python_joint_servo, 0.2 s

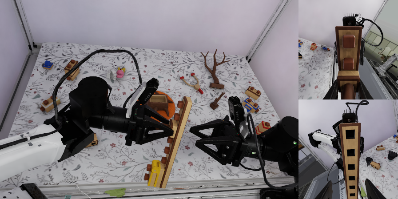R joints 76 73 36 36 -6 29, 98 4 288, 19 98 1, 87 -16 -47, 54. L joints -45 66 34 30 56 -26, 120 76 291, -20 -98 -2, -88 17 44, 30. Camera -122 206 699, 62 -18 -77, -10 -98 15
right.servo_j([1.325, 1.267, 0.636, 0.634, -0.106, 0.500])
right.gripper.move(0.054)
left.servo_j([-0.787, 1.146, 0.586, 0.531, 0.982, -0.456])
left.gripper.move(0.030)

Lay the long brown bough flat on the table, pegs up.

right.servo_j([1.326, 1.263, 0.626, 0.661, -0.088, 0.479])
right.gripper.move(0.053)
left.gripper.move(0.019)
